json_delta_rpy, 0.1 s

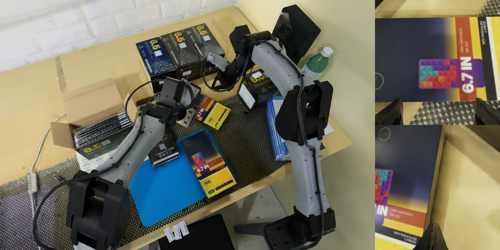R 526 -230 66, 16 51 -84, 74 -63 -24, 0. L 467 -104 58, 39 -49 -78, -78 -63 1, 62. Camera 107 16 701, 42 -14 -90, -32 -95 0

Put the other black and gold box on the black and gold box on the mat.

{"left": {"position": {"x": 0.2, "y": -0.4, "z": 0.8}, "rotation": {"roll": -0.1, "pitch": -0.2, "yaw": 0.0}}}
